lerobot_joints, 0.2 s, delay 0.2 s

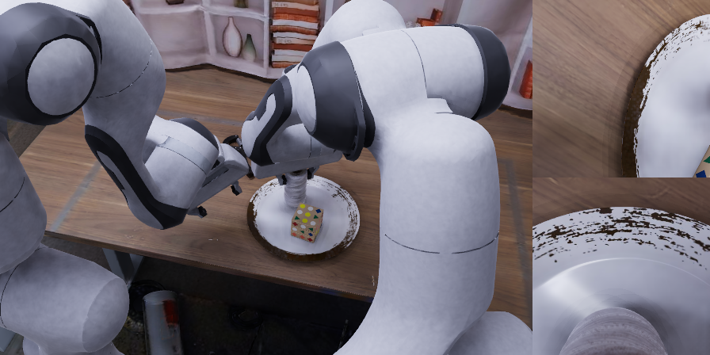R joints 27 24 -2 -125 2 149 39, 505 -11 98, 0 0 -100, 50 -86 0, 50. L joints -7 -1 -13 -158 -93 161 84, 373 130 127, 25 -43 -87, 43 -75 50, 76. Camera -262 -118 897, 68 16 -72, 22 -97 0
{"right_j1.pos": 27.3, "right_j2.pos": 24.3, "right_j3.pos": -2.1, "right_j4.pos": -125.4, "right_j5.pos": 1.9, "right_j6.pos": 149.4, "right_j7.pos": 38.8, "right_grip.pos": 65, "left_j1.pos": -6.9, "left_j2.pos": -0.7, "left_j3.pos": -13.4, "left_j4.pos": -157.7, "left_j5.pos": -93.0, "left_j6.pos": 161.0, "left_j7.pos": 83.7, "left_grip.pos": 97}

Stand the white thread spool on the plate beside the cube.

{"right_j1.pos": 27.3, "right_j2.pos": 26.3, "right_j3.pos": -2.0, "right_j4.pos": -125.1, "right_j5.pos": 2.0, "right_j6.pos": 151.2, "right_j7.pos": 38.8, "right_grip.pos": 59, "left_j1.pos": -6.9, "left_j2.pos": -0.7, "left_j3.pos": -13.4, "left_j4.pos": -157.7, "left_j5.pos": -93.0, "left_j6.pos": 161.0, "left_j7.pos": 83.7, "left_grip.pos": 100}
